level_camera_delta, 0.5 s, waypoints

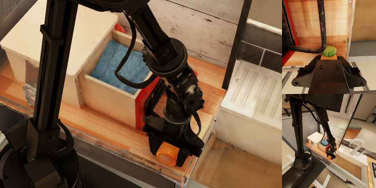R 46 637 344, -5 99 -11, 87 -1 -49, 36. Camera 660, 0 81 58, 100 0 0

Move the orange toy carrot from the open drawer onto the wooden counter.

R500474499500500501514
